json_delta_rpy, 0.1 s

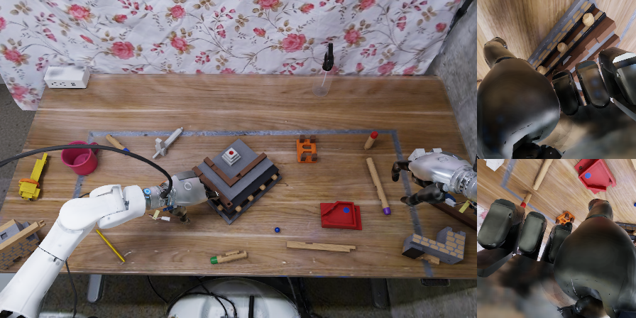R 468 -383 272, -3 26 -96, -99 -11 0, 40, tips 0 -147 240, -1 -199 241, 9 -150 145, 31 -152 139, 49 -153 126. L 491 112 76, 9 -6 -99, 71 -70 10, 87, tips -44 124 228, -45 226 226, -17 159 128, 3 163 122, 21 171 111. Camera 109 -12 1041, 49 1 -87, 2 -100 0

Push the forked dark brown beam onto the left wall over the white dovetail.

{"left": {"position": {"x": 0.6, "y": -0.5, "z": 0.9}, "grip": 0.95}}
